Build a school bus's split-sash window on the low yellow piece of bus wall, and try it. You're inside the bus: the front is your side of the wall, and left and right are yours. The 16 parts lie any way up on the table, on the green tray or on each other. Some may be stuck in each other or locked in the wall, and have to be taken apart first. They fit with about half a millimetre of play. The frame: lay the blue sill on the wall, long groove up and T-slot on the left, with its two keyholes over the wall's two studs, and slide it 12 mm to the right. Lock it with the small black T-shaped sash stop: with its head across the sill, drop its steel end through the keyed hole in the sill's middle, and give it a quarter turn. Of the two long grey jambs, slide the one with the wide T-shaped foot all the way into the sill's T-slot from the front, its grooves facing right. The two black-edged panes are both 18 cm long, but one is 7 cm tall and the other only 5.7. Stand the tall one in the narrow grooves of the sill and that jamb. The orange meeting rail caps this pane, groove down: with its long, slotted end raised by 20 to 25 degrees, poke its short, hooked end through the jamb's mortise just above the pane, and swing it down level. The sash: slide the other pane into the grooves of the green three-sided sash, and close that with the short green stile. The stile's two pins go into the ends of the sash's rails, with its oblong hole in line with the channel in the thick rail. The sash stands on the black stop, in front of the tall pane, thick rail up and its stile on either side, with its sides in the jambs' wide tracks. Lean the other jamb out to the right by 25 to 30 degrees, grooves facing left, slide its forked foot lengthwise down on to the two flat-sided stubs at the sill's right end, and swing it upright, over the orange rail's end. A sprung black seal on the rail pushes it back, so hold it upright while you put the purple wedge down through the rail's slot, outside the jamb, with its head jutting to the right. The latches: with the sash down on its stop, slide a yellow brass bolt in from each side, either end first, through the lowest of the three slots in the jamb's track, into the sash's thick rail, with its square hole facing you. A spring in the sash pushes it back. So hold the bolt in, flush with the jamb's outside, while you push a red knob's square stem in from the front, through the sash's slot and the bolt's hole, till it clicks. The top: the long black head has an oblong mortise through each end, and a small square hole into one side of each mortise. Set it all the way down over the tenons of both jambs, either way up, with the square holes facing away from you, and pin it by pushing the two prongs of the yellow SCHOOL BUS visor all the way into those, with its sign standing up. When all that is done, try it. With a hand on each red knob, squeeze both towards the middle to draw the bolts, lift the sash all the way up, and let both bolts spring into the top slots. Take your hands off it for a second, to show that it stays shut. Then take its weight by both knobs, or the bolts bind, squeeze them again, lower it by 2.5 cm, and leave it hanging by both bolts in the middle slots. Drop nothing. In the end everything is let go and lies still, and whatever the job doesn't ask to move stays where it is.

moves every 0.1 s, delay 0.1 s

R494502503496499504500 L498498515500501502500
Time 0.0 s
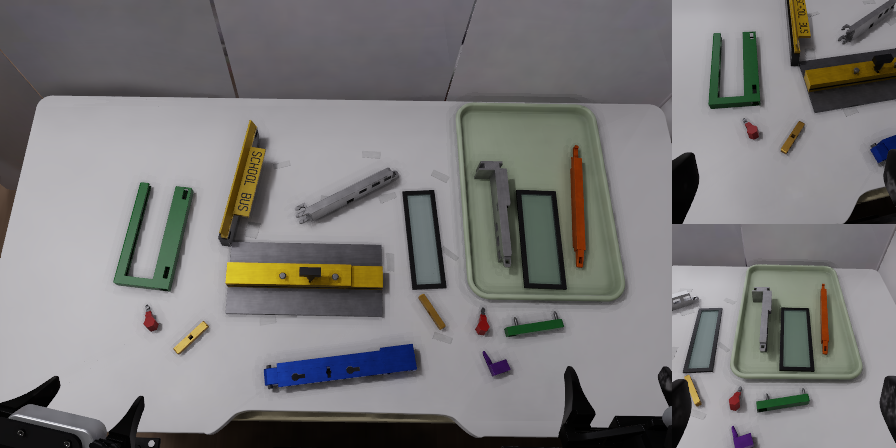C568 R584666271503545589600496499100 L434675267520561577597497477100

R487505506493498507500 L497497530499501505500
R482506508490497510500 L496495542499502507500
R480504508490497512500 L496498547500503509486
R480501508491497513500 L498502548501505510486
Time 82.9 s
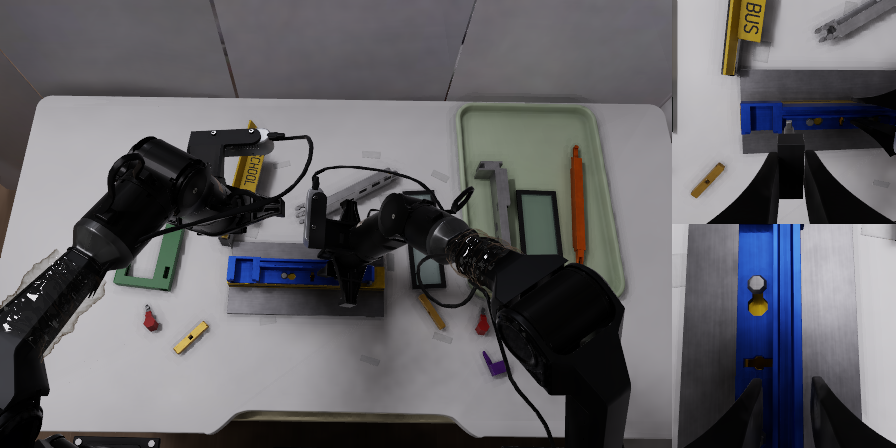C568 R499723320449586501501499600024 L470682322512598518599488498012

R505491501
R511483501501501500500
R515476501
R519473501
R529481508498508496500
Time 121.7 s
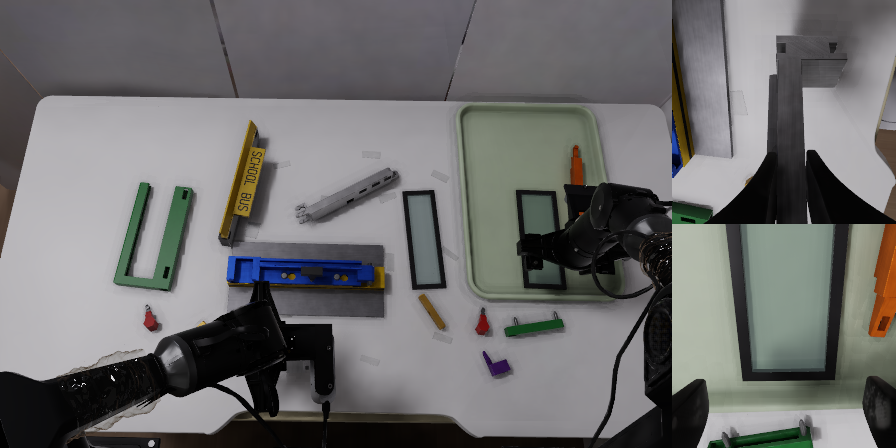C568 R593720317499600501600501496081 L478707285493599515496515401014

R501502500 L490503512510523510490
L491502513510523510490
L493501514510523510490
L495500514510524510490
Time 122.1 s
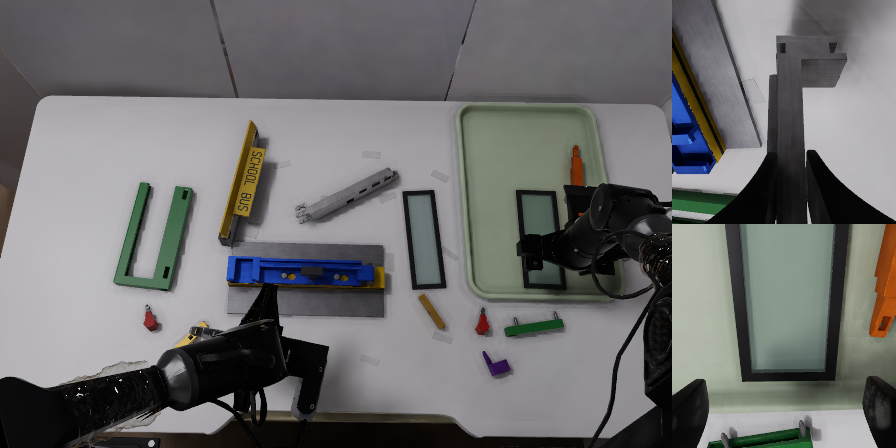C568 R593721317499600501600501496081 L475708288488596525470521407014

L497500514510524510490
L498500515510524510490
L499499515510524509490
L500499515509524509490
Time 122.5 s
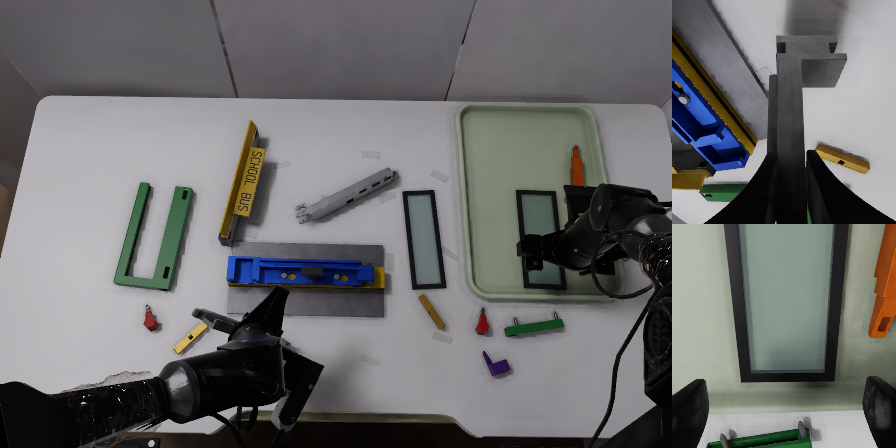C568 R593721317499600501600501496081 L474707291485592537447524419014

L501499515509524510490
L502498515509524510490
L503498515510525510490
L503498515509525511490
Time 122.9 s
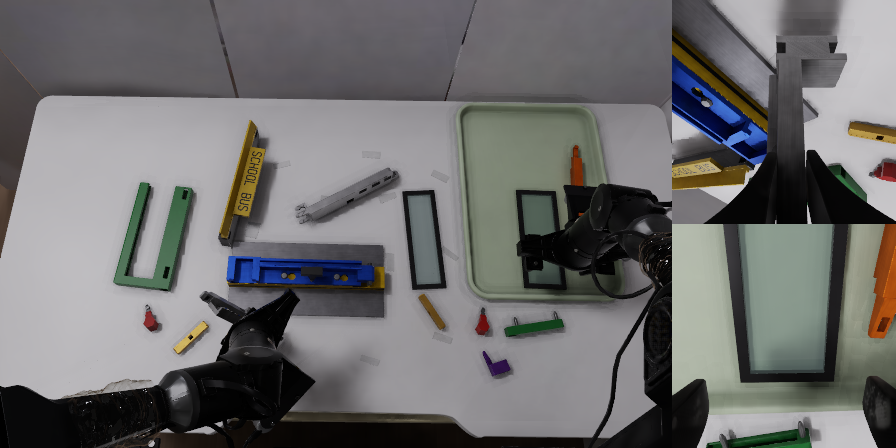C568 R593721317499600501600501496081 L474706294486587547427523436014

L504498514509525511490
L504497514509525511490
L504497513509525510490
L504497513509525510490
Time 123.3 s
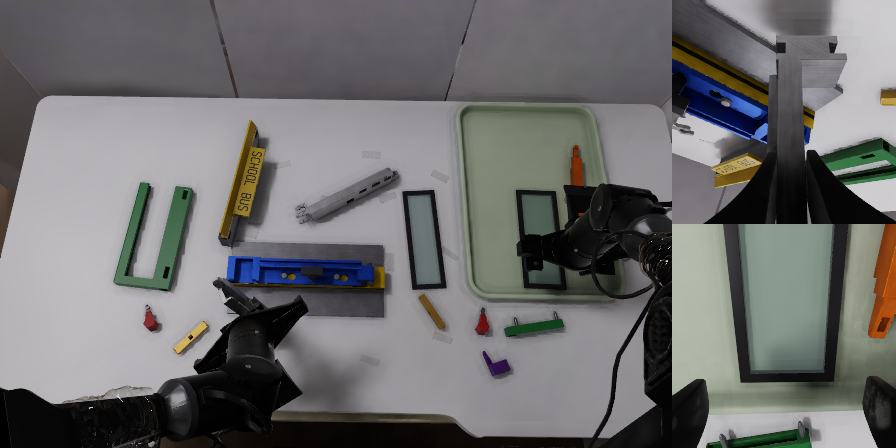C568 R593721317499600501600501496081 L474705297490582557411518458014

L504497513509525511490
L504497513509525511490
L501498512509525512490
L498498512508524512490
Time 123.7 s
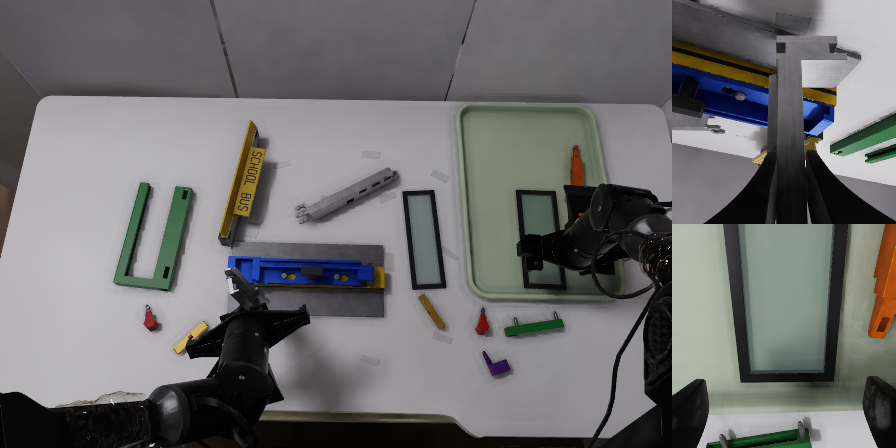C568 R593721317499600501600501496081 L475704300496576565402510482014

L498499509506518508490
L497500507504512506490
L496501506503508504490
L494501506503507504490
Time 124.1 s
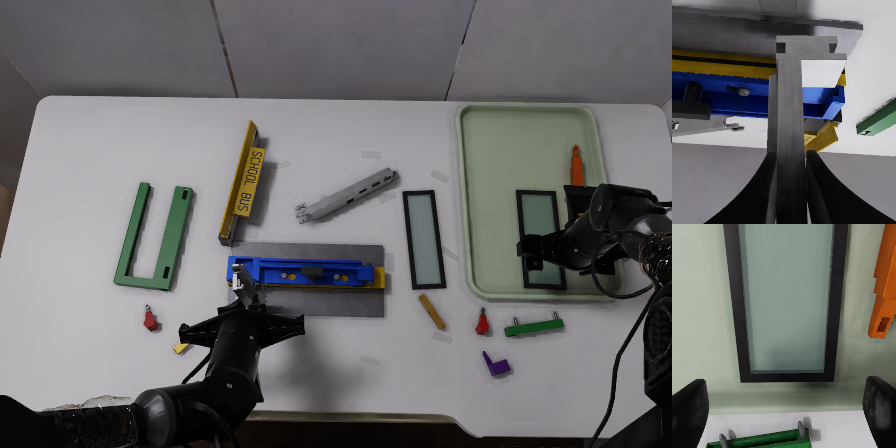C568 R593721317499600501600501496081 L474704302501573568400504497014

L493501506503507504490
L492501505503507504490
L495501505502506503490
L498501504502505502490
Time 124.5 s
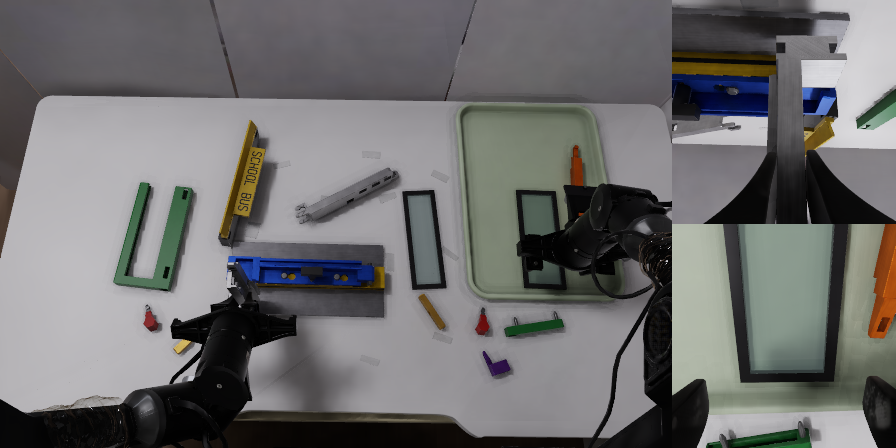C568 R593721317499600501600501496081 L471704303502572569400502501014

L500500503501504502490
L500500502501503502490
L500501502501503502490
L500501502
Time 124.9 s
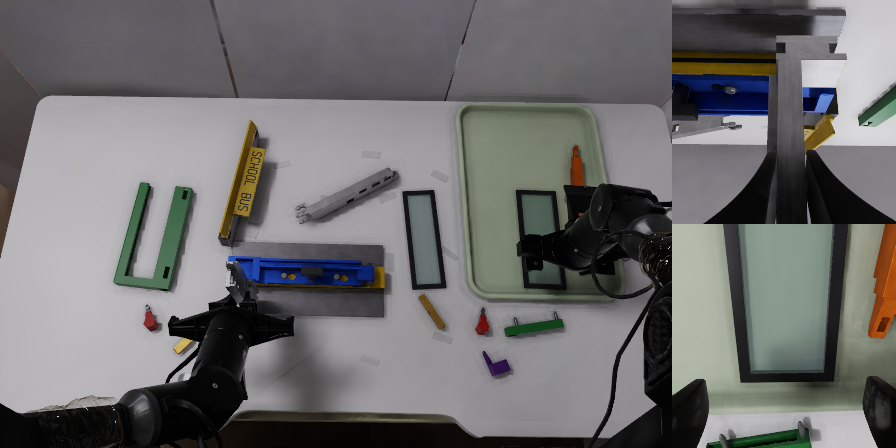C568 R593721317499600501600501496081 L471704303503572569400501503014

L500501502
L500501502
L500501502
L500501502
L500501502
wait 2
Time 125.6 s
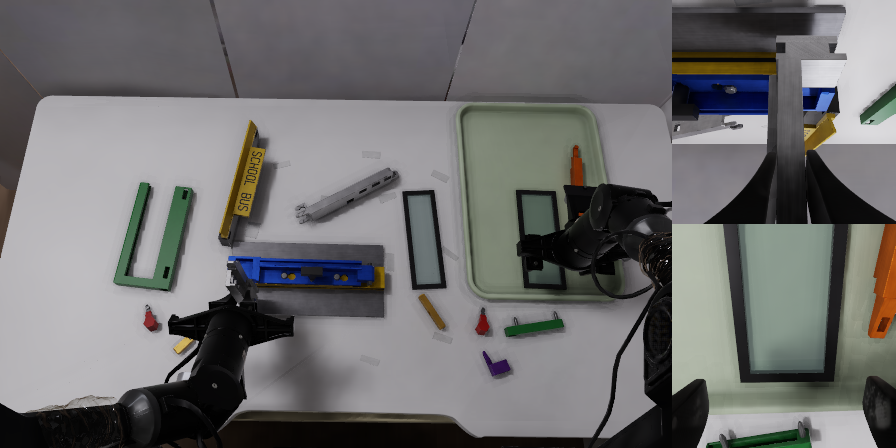C568 R593721317499600501600501496081 L471704303503571570400501504014

hold
hold
L499501503
L499500506499499500490
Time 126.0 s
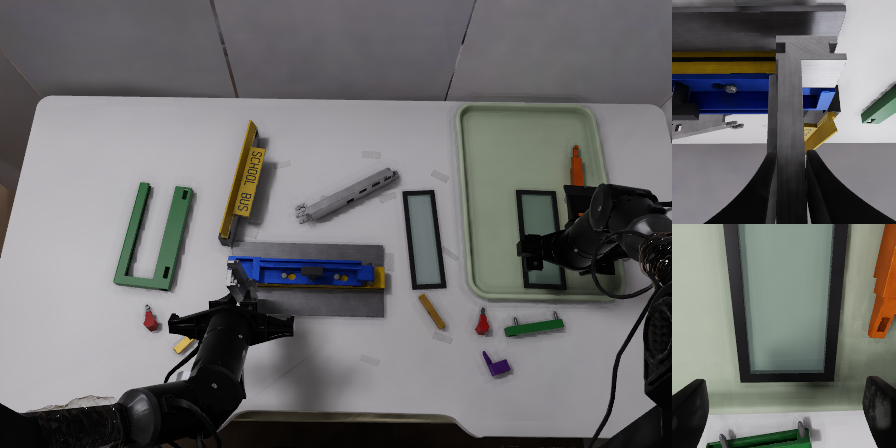C568 R593721317499600501600501496081 L471704304503571570400500505014

L499500508498499500490
L500499506
L502499503
L502500501
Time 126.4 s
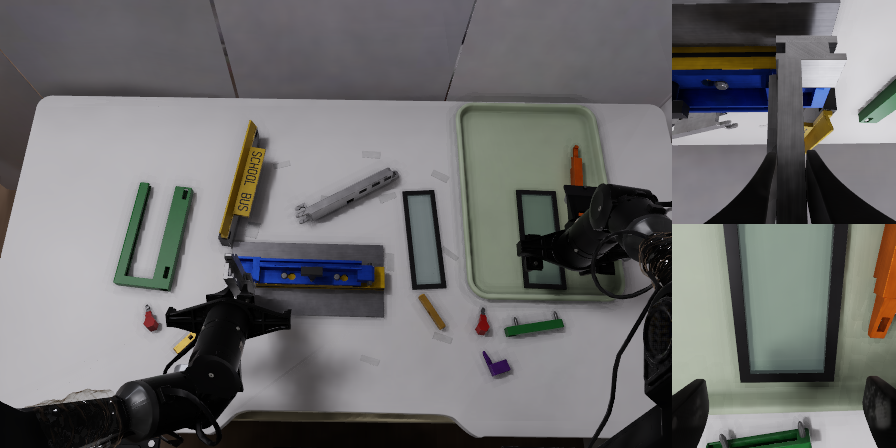C568 R593721317499600501600501496081 L470704306502572569400499504014

L503500500
L503499500
L503499500
L503499501
L503499501
L502500500
L502500500
L502500500
L502500500
L502500500
L502500500
L502500500
hold
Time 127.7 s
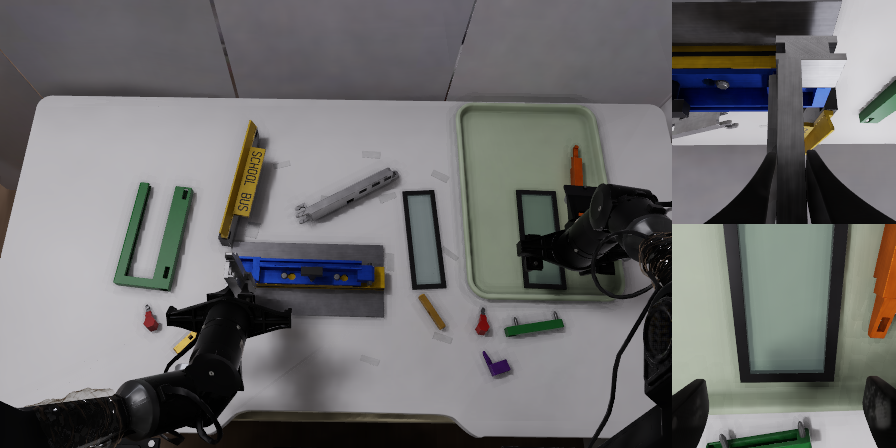C568 R593721317499600501600501496081 L470704306503572569400500504014

hold
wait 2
L501500501
L501500502
hold
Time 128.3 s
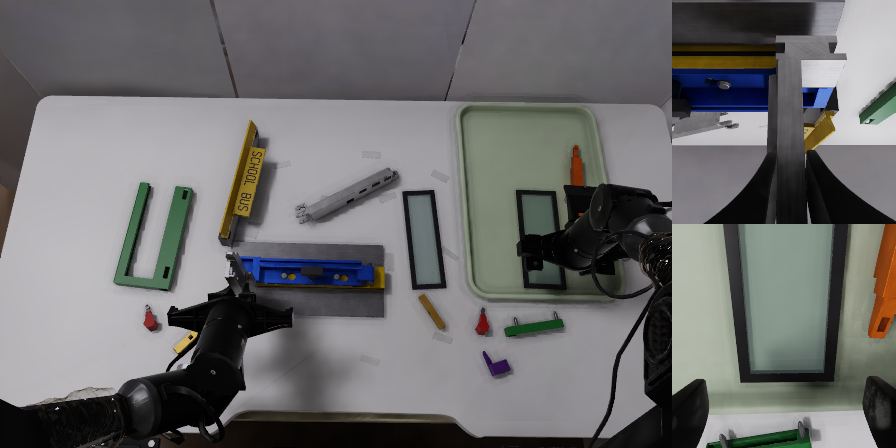C568 R593721317499600501600501496081 L471704306503573569400500503014

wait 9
L500499501
L500499502
L500499502
hold
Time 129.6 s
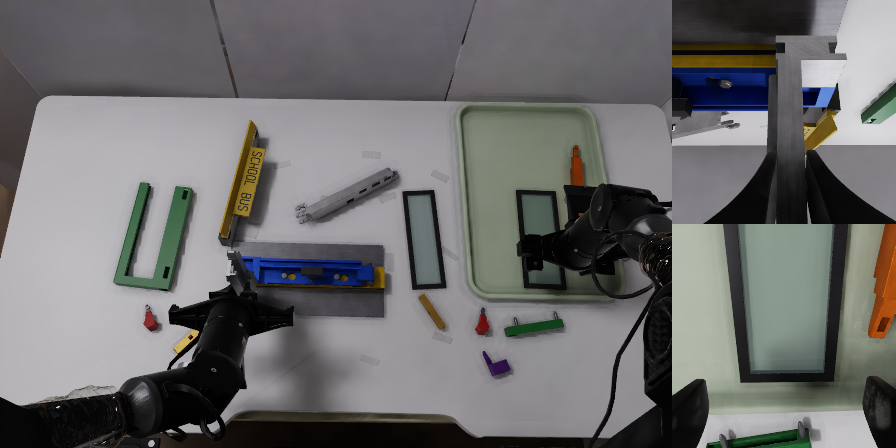C568 R593721317499600501600501496081 L471704306503573569400500504014

hold
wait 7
L500500503499500501490
L500500506
L500500507
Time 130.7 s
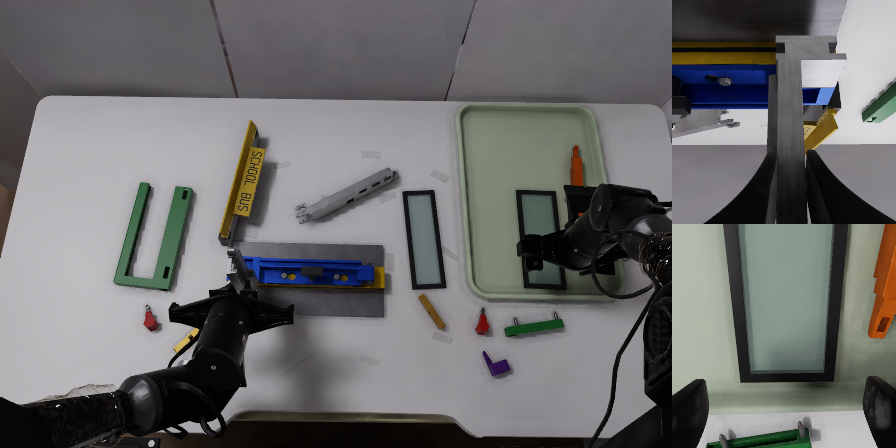C568 R593721317499600501600501496081 L471704308503573569400500504014

L499501506
L499501504
L500500502
hold
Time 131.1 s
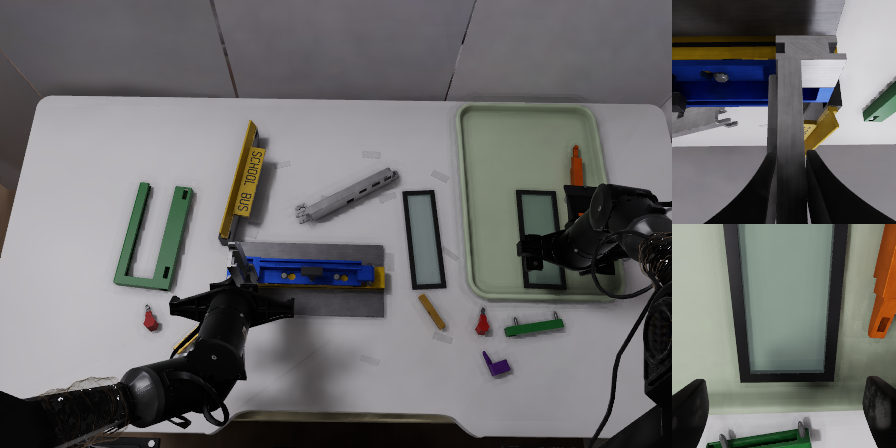C568 R593721317499600501600501496081 L471704309502573568400500504014

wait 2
L500500504
L500500507
L500500506
L500500506
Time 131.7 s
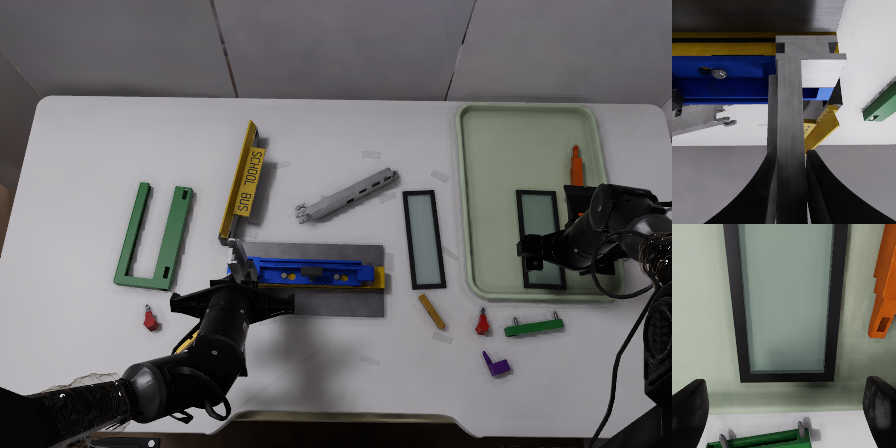C568 R593721317499600501600501496081 L471704311502573568400500503014

L500500507
L501500506
L501500504
L501500502
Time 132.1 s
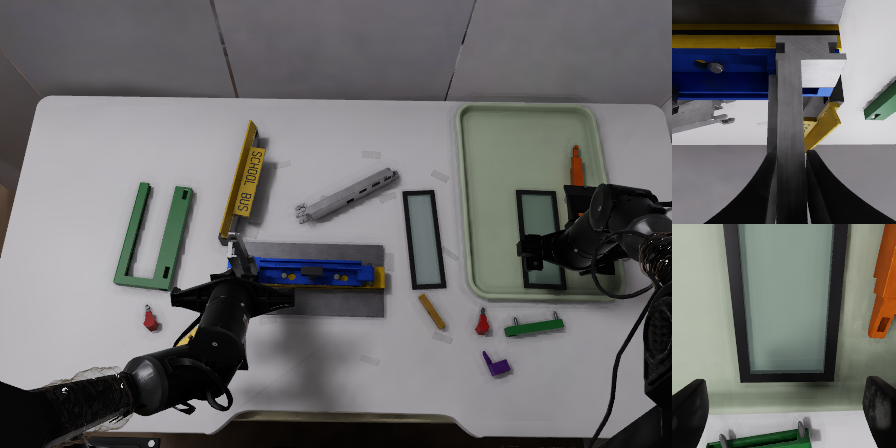C568 R593721317499600501600501496081 L471704312502573568400500503014

hold
hold
L501500503
L500500506
L501500508
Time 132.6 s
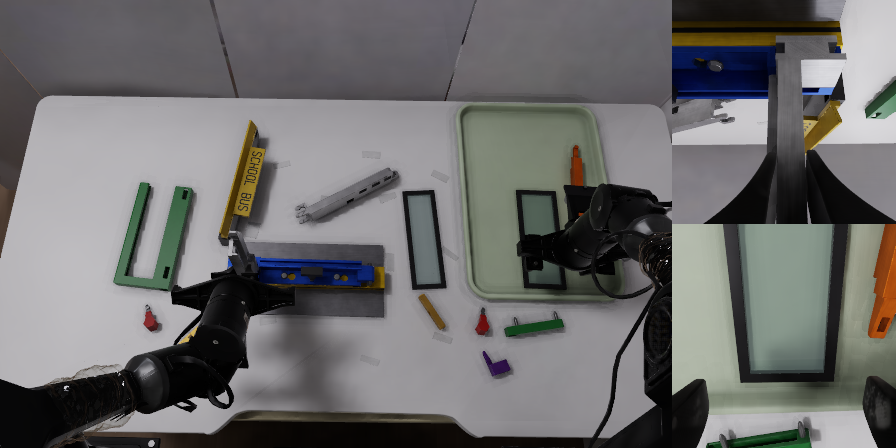C568 R593721317499600501600501496081 L471704313502573568400500503014

L501500508
L501500508
L500500508
L500500505
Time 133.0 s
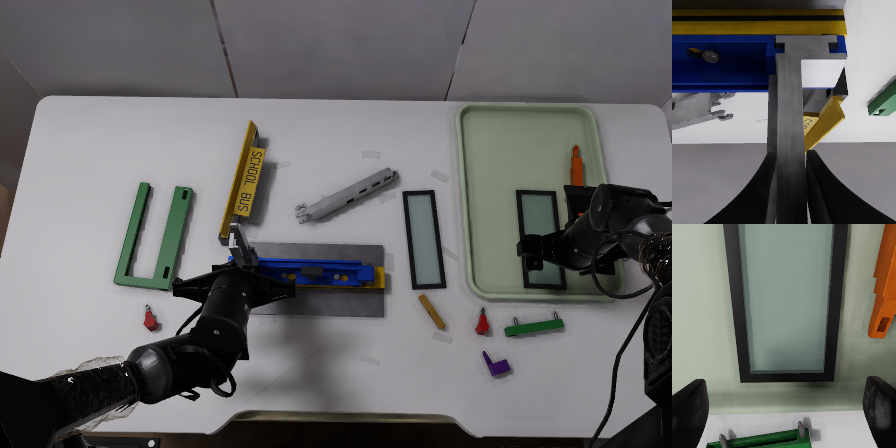C568 R593721317499600501600501496081 L471704316502573568400500503014

L501500502
hold
hold
R500509500 L500500501500500500514
R500516500499499499500 L500500501500500500511
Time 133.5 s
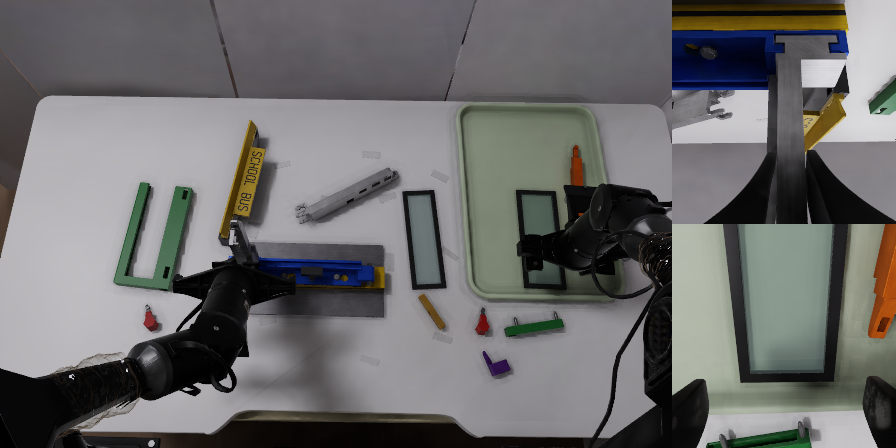C568 R593721317499600501600501496081 L471704317502573568400500503016

R500516500 L500500500500500500508
R500515500 L499503498
R500513501 L498504497
R499512501 L498504498
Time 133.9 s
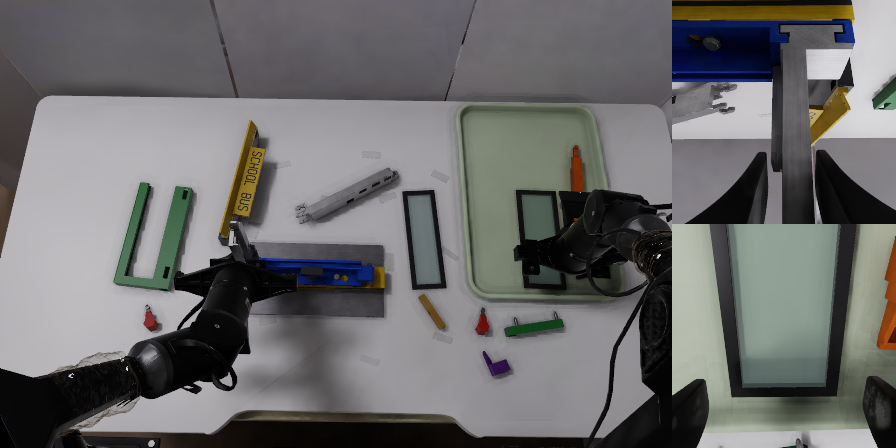C568 R593727317500600499600500497081 L472703318503573569400500504024

R499511501 L497504498
R499508501 L497504497
R499508501 L498504497
R499508500 L498504497
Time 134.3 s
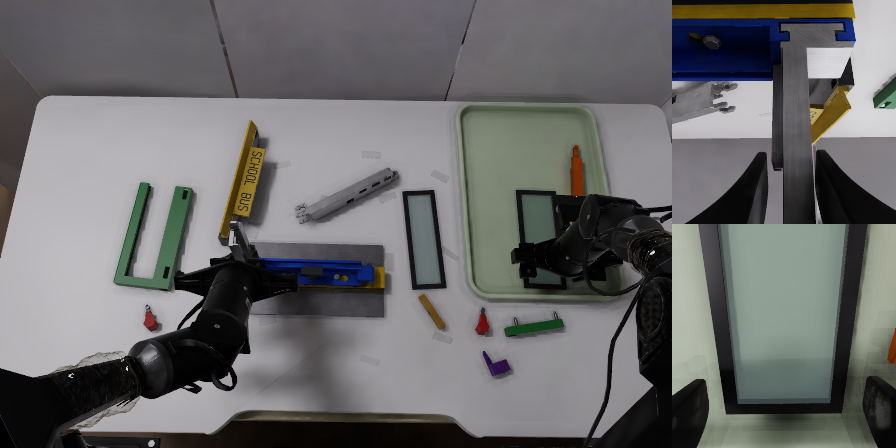C568 R593730317500600500600500497081 L472703318503572569400500504024

R499509500 L497504497
R499506500 L497504497
R499503500 L497504497
L498504497
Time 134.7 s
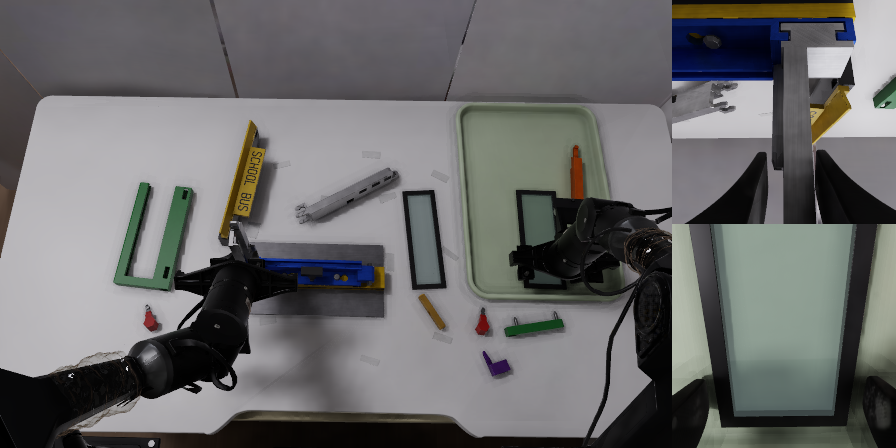C568 R593732317500600500600500497081 L472703318503572569400500504024

L498504497
L498504497
L497504497
L497504497
L497504497
L497504497
L497504497
L498504497
L498504497
L497504497
L497504497
L497504497
L497504497
L497504497
L497504497
R499500500500500501460 L497504498
R499500500500500501460 L498503498
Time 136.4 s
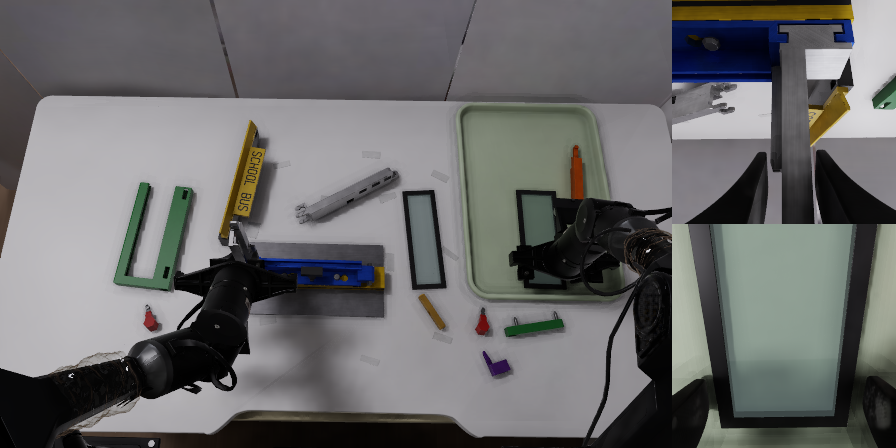C568 R593732317500600500600500497076 L472703318503573569400500504024

R500500500500500500460 L498503498
R500500500500500500460 L498503498
R500500500500500501460 L498503499
L499502499
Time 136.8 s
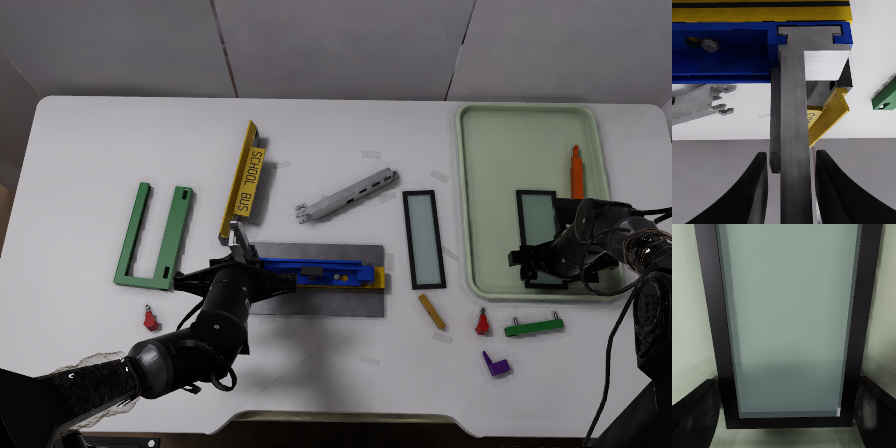C568 R593732317500600500600500498070 L471703317502573569400499504024

L499502498
L499502498
L499502499
L499502499
L499502499
L499502499
L499502499
L499502499
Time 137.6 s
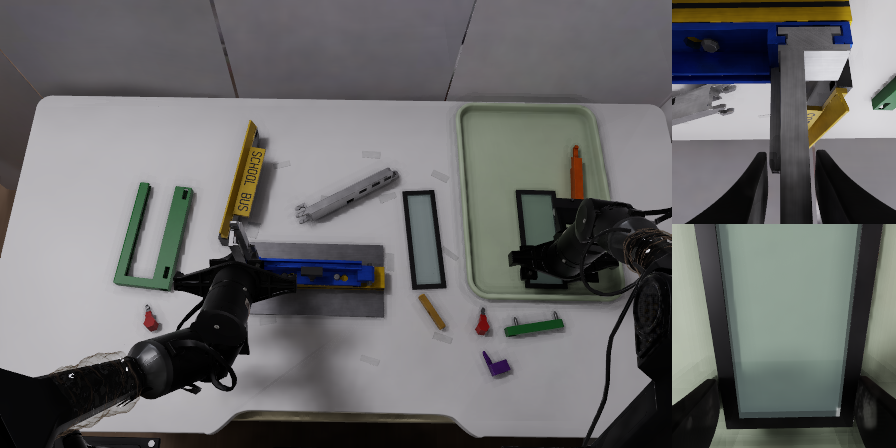C568 R593732317500600500600500498070 L471703317502573569400499504024

L499502499
L499502498
L499502498
L499502499
R500491500 L499495492
R499483500 L498489484
R499475500 L498482479
R500468501 L498479477
R491462509504496501490 L507480480499496495500
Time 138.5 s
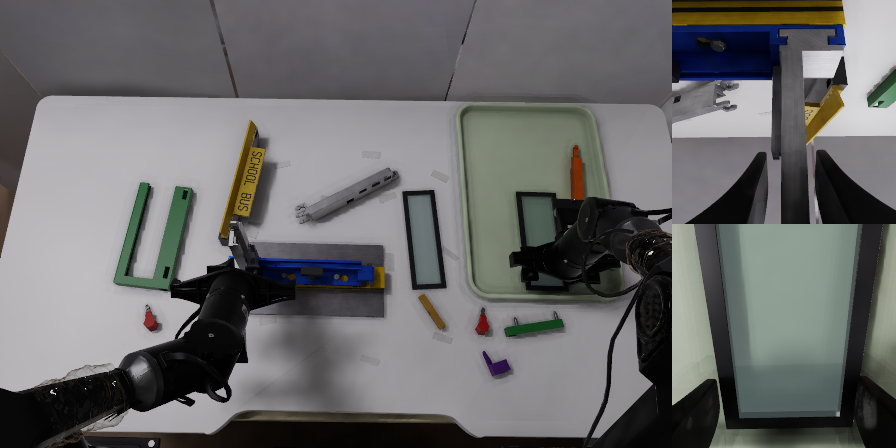C568 R593729315499600498600501498070 L471699312502573568400500503024

R481459515507493503490 L516482484498493491500
R477462516508491504490 L521485488498492489500
R471465516509489506490 L526484487497490486500
R467467516509487507490 L528483484496489485500
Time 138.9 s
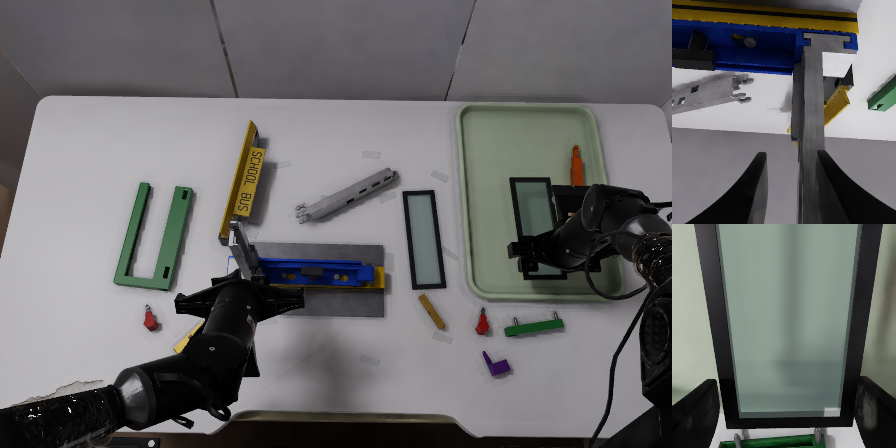C568 R587720319494600503600505506070 L477694308504574567400509496024

R470471514509488506490 L525486485496491486500
R468470514510488506490 L527486484495492486500
R466468514510487507490 L529486483494493484500
R470471513509488506490 L526487485495494486500
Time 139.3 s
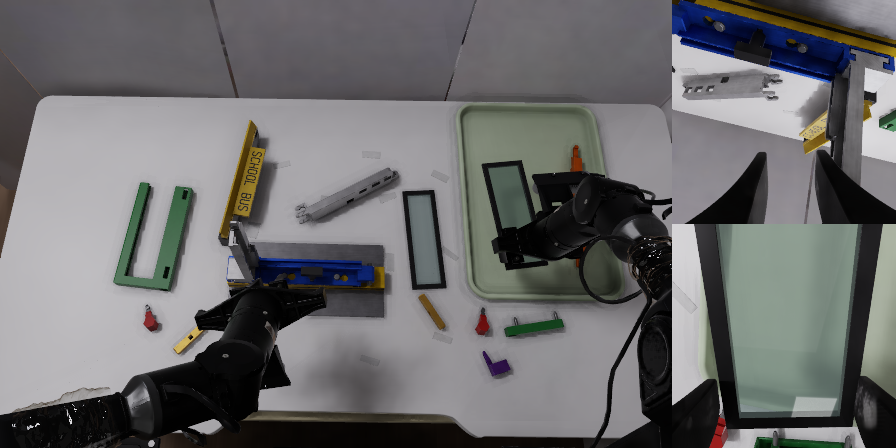C568 R577714322486599509597512519070 L486689303510576564404524487024

R468469512510488506490 L527485493496498485500
R466468511511487507490 L528482502498501483500
R470470509510489506490 L525483505499503484500
R466467509511487507490 L525478518503506482500
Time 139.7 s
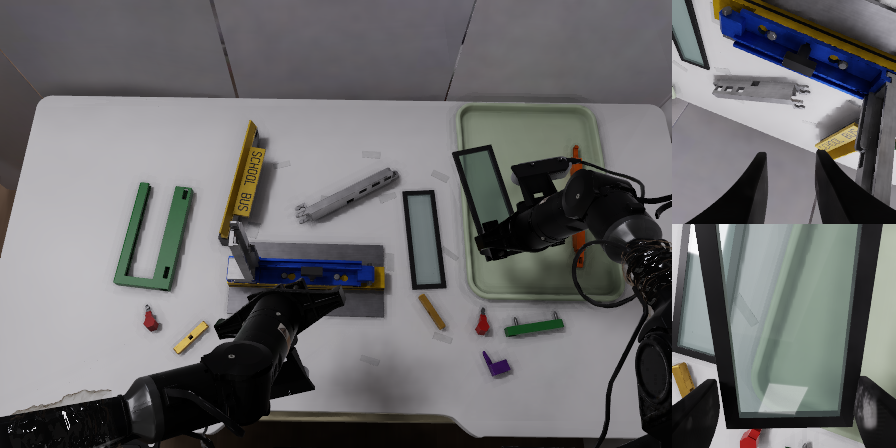C568 R567708324477596514593517533070 L493686302520576561408537485024

R461463509512485508490 L523472531506508481500
R456458507514483509490 L521464541510510479500
R454456506515482510490 L519458545513511480500
R454455503515482510490 L516453544515512480496
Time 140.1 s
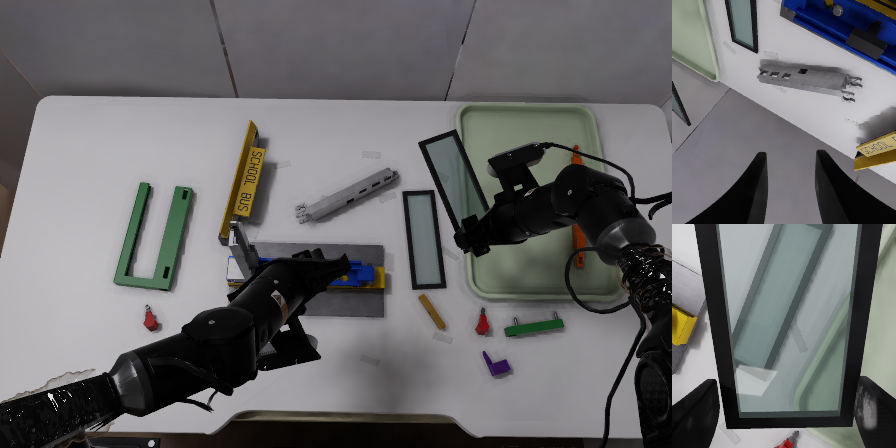C568 R555700326466592519584521550070 L498678314538566564417555493024

R454454501515483511490 L513449542515512480500
R463460500513486509490 L510449536514511481500
R471465499511489507490 L507450530513511483500
R479472500508492505490 L505458523510509485500
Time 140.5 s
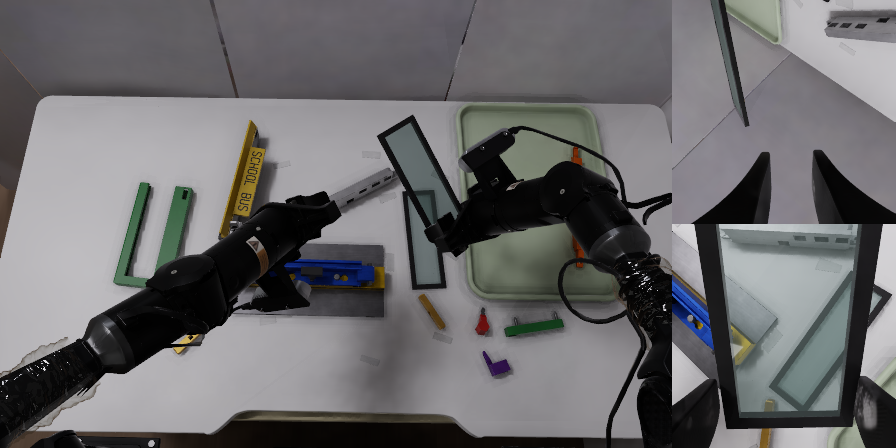C568 R544692326455586523574522564070 L499667327554550568427568508021

R487478501506495504490 L504458521509510485500
R492481501505497503490 L504457520509512486500
R495483502504498502490 L504464515507511488500
R497484502504499501490 L510471512506514488500
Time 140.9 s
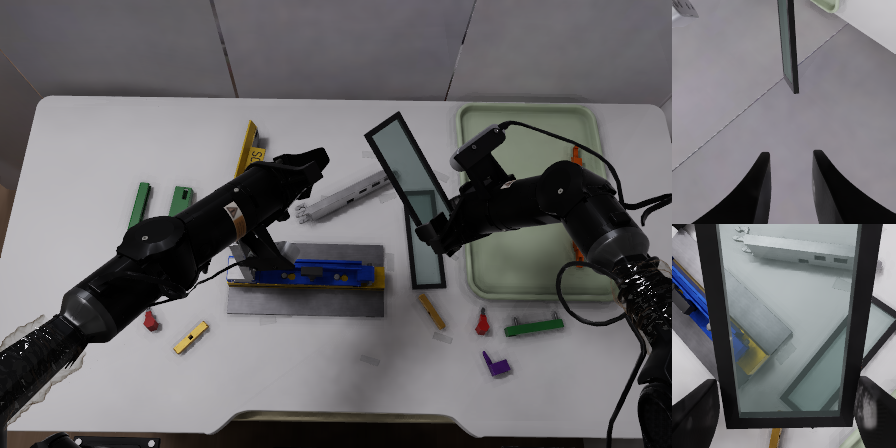C568 R540690326451584524570522568070 L499653336568532566441577523021

R497485502503499501490 L515475512505516486500
R497485502503499501490 L525493505502515490500
R497485502504499501490 L530509498499511494500
R497486502503499501490 L531519495497508496500
